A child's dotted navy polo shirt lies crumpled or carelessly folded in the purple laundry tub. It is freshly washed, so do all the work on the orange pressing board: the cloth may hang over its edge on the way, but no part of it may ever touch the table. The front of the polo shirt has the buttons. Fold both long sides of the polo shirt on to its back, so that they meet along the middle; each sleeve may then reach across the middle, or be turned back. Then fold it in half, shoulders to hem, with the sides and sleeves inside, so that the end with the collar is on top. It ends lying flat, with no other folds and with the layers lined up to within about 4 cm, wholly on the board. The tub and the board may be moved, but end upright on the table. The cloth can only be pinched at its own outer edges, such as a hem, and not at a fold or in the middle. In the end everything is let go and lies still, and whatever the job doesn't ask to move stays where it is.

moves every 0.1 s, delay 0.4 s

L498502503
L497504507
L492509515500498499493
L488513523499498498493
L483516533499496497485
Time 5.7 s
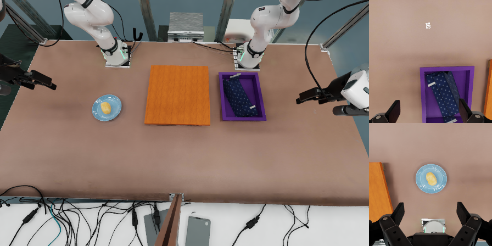C571 R361626327505599510400504505089e364564440 L622630314495599512400495500089e627570423

L480518542498495496491
L483514541498496496491
L484515544497496495488
L485516545497495495489
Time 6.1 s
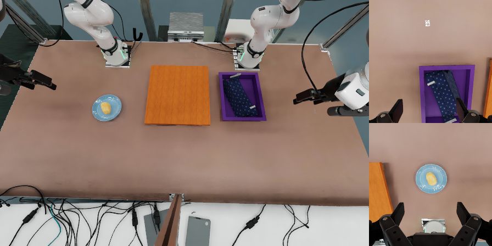C571 R361626327505599510400504505089e364564440 L620633316496599514400496499082e627569425

L485519546497495495489
L490515537497496495500
L490516537497496495489
L489516538497496495489
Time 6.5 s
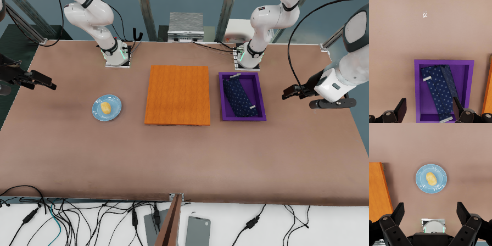C571 R361626327505599510400504505089e364564440 L615638325497599514400498497073e626566433

L487519542497495494490
L490514535497496495500
L489515536496496495493
L489517536496496495492
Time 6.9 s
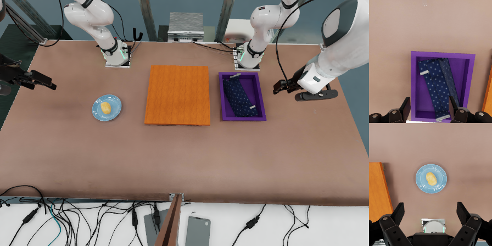C571 R361626327505599510400504505089e364564440 L609644336500599514400501493057e624564444

L487520540496495495493
L491516533496496496500
L490517534496496496495
L489518535496496496495
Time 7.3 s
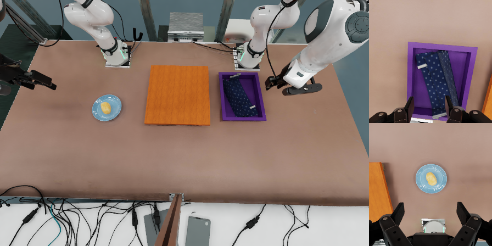C571 R361626327505599510400504505089e364564440 L605649344502599514401504490052e624563450

L486522538496496496495
L488517531496496497500
L488518532496496497500
L487520533496495498500
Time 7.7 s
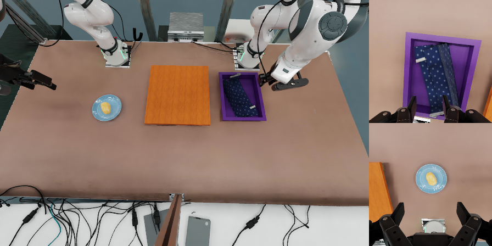C571 R361626327505599510400504505089e364564440 L601656354506599514401508486042e623563458

L485524536496495498500
L487518530496496499500
L487519531496496499500
L486520532496495499500
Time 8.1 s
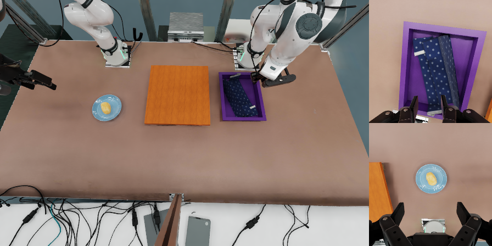C571 R361626327505599510400504505089e364564440 L597663363510599513402512484039e623563464

L485524535496495498500
L488519529496496499500
L487520530496496499500
L487521531496495499500
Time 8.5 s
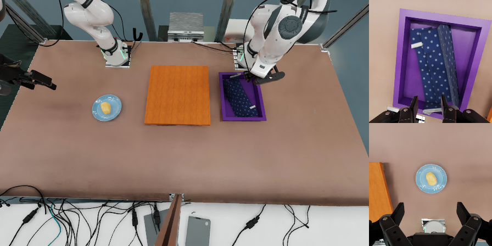C571 R361626327505599510400504505089e364564440 L593670370512598513403514482039e622564468

L485524534496495498500
L489518528496496499500
L489521528496496498500
L490523528495495499500
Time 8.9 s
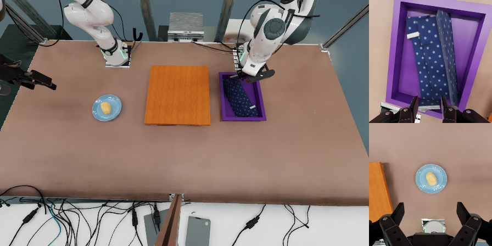C571 R361626327505599510400504505089e364564440 L589678379514598513404517479039e622564471

L490526529495494498500
L492532530496494498500
L494535528496494497500
L495532523496495498500
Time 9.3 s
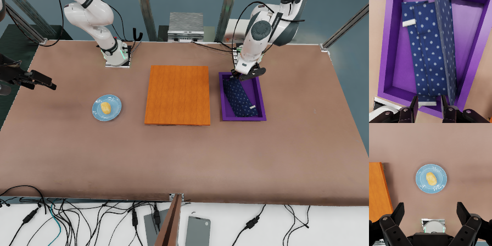C571 R361626327505599510400504505089e364564440 L585686387517598513405519476039e621565473

L497532518497495498500
L497530514498496499500
L497528512499496499500
L497523509500496500500
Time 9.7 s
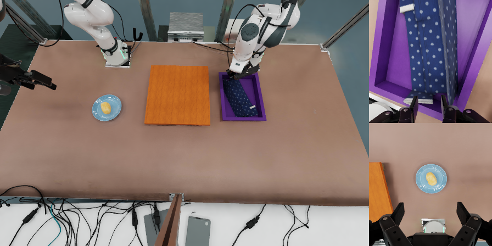C571 R361626327505599510400504505089e364564440 L583694394519597511406522472039e621565474

L498520506500496500500
L499517503499497500500
L500515502499497499500
L502514501499498499500
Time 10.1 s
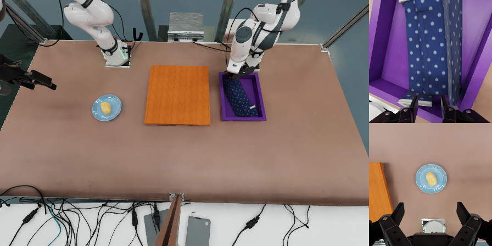C571 R361626327505599510400504505089e364564440 L583703399522597509408523469039e619565472

L503512500499498499500
L504512498498498498500
L505512498498498498500
L505510497498498498500
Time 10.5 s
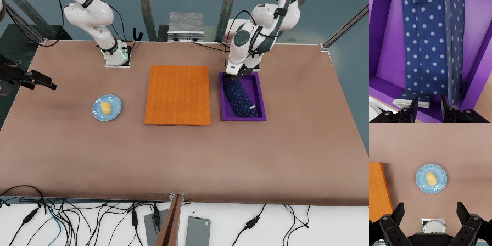C571 R361626327505599510400504505089e364564440 L582708401521597510408523467039e618564468

L504508497
L504505497
L504504497
L504503496
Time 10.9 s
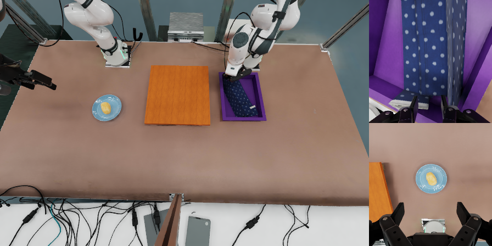C571 R361626327505599510400504505089e364564440 L582710401521597511409524466039e617564466

L504502496
L503502497
L502502499
hold
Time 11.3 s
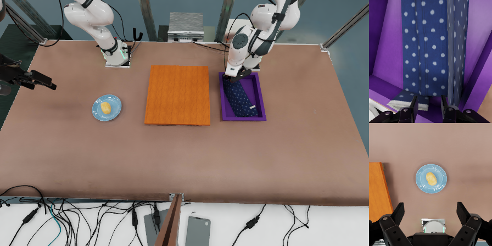C571 R361626327505599510400504505089e364564440 L582711401521597511409524466039e617564464

hold
hold
hold
hold
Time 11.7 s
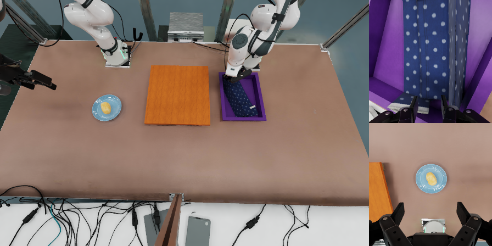C571 R361626327505599510400504505089e364564440 L583712401523597510410524465039e616564464

L501502500
L503504501
L505506502
L506508503
L505507502
L505508502
L505508502
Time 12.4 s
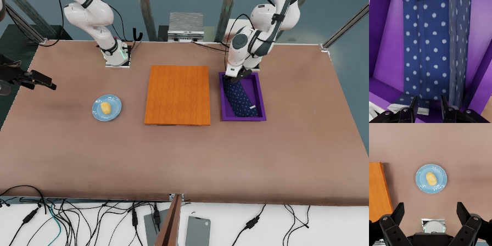C571 R361626327505599510400504505089e364564440 L584713401523597509410524465039e616564464

L505507502
L505507503
L505507503
L505506502
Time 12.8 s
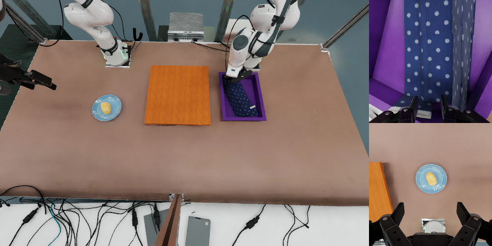C571 R361626327505599510400504505089e364564440 L585715401523597509410524465039e616564462

L505507502
L505507502
L505507503
L505508503
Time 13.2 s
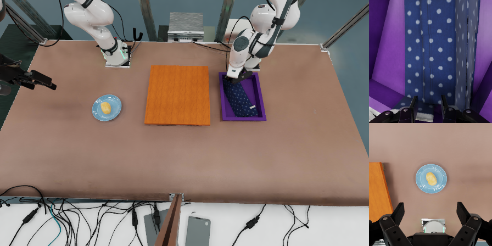C571 R361626327505599510400504505089e364564440 L587717402523597509410524465039e616564461

L506508503
L505507502
L504508502
L504509502
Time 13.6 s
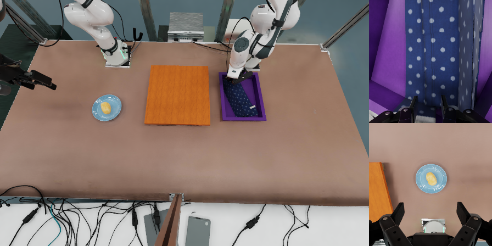C571 R361626327505599510400504505089e364564440 L588719402523597509410524465039e615564459

L503509502
L503509502
L502510502
L502509501
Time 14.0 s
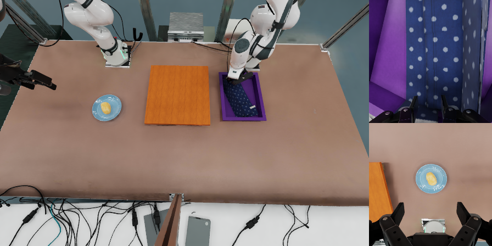C571 R361626327505599510400504505089e364564440 L589721403523597509410524465039e615564458

L502509502
L503510502
L503509502
L503509502
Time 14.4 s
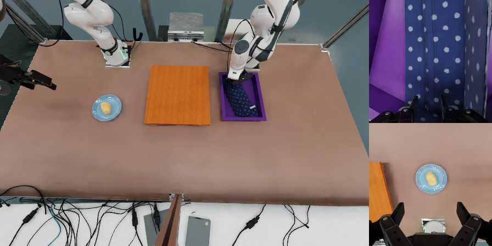C571 R361626327505599510400504505089e364564440 L590723403523597509410524465039e615564454

L503509502
L503509502
L503509502
L500500500500500500500
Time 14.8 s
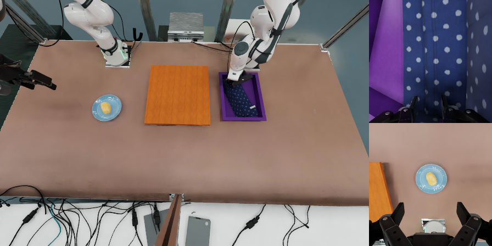C571 R361626327505599510400504505089e364564440 L591726403523597509410524465039e614564450

L500500500
hold
hold
L500501501
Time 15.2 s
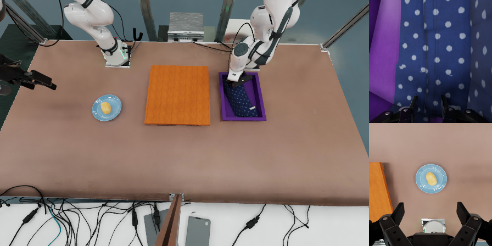C571 R361626327505599510400504505089e364564440 L591727403523597508409524465039e614564447

L500502501
L500502501500500500461
L500502501500500500461
L501502501500500500462
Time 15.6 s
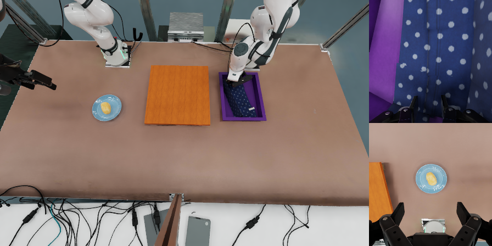C571 R361626327505599510400504505089e364564440 L591727402523597508409524465039e614564447

L502502502501499500478
L502501501501499500489
L501501501501499500489
L501500501500500500489
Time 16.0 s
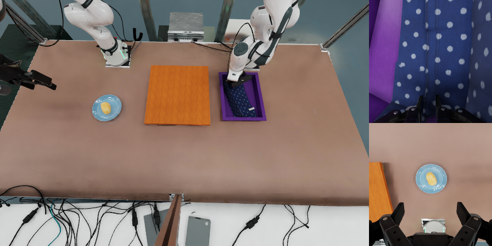C571 R361626327505599510400504505089e364564440 L591727402523597507409524465022e614564447

hold
hold
hold
hold
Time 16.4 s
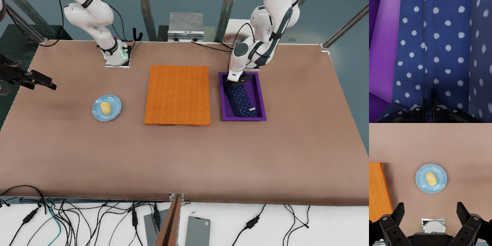C571 R361626327505599510400504505089e364564440 L591728402523597508409524465011e614564446

hold
hold
hold
hold
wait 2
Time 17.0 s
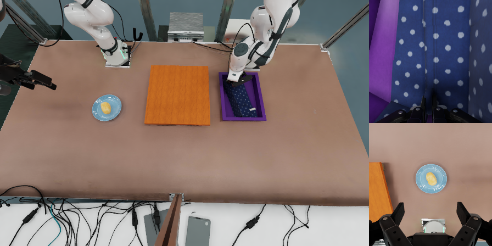C571 R361626327505599510400504505089e364564440 L591728403523597508409524465011e614564446

hold
hold
hold
L499499499
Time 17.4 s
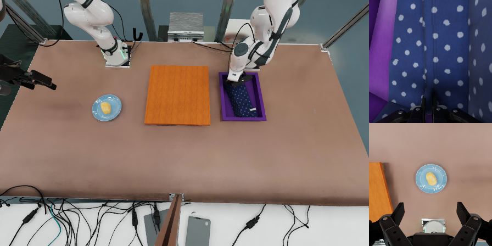C571 R361626327505599510400504505089e364564440 L591728403523597508409524465011e614564446

hold
hold
hold
hold
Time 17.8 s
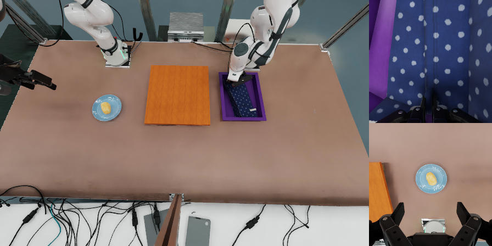C571 R361626327505599510400504505089e364564440 L591728403523597508409524465011e614564446

hold
hold
hold
hold
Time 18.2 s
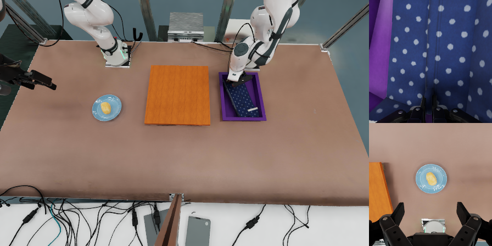C571 R361626327505599510400504505089e364564440 L591728403523597508409524465011e614564446

hold
hold
hold
hold
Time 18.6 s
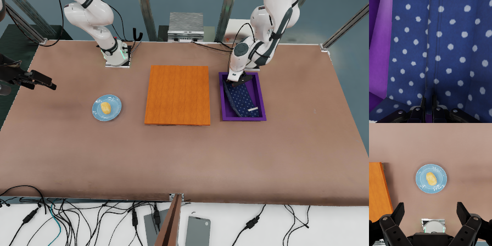C571 R361626327505599510400504505089e364564440 L591728403523597508409524465011e614564446

hold
hold
hold
R502500501 L500497498
